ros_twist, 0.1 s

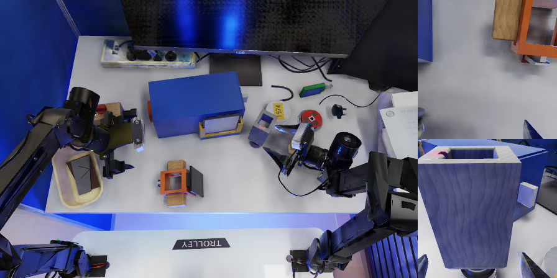R 315 -208 77, 51 85 -17, 86 -51 0, 73. L 269 177 107, 4 -47 -88, -100 -10 1, 78. Camera 7 -2 856, 37 -3 -93, -2 -100 3

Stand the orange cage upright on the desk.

right_twist: {linear: {x: 0.000, y: 0.000, z: 0.000}, angular: {x: 0.00, y: 0.00, z: 0.00}}
right_gripper: {position: 0.074}
left_twist: {linear: {x: -0.108, y: -0.063, z: -0.084}, angular: {x: -0.49, y: -0.05, z: -0.10}}
left_gripper: {position: 0.084}
